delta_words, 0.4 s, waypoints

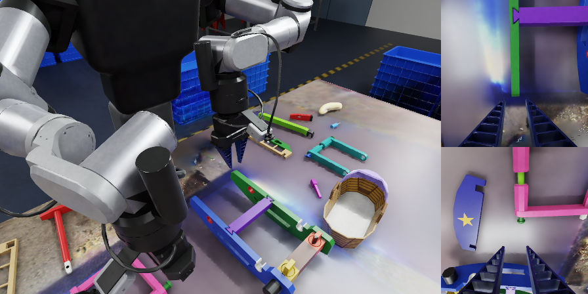R -83 474 260, 5 100 7, -72 -1 69, 35. L 39 454 535, 14 98 -16, -74 0 -67, 32. Camera 550, 0 60 80, 100 0 0

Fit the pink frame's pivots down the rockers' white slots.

R left 69 down 7 near 59 tipnear 4 ccw 2 tipleft 2 close 1 L away 1 tipaway 0 open 1
